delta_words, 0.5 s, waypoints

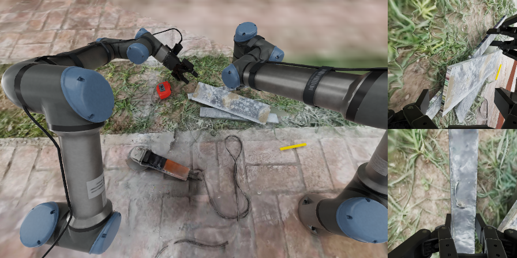R 215 692 552, 13 99 1, 11 0 -99, 34. L -21 665 573, 75 57 -33, 52 -82 -22, 87. Camera 743, -2 92 40, 100 2 0

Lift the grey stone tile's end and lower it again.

R right 0 tipaway 0 close 34 L right 39 down 39 near 10 tipaway 11 tipright 6 close 50
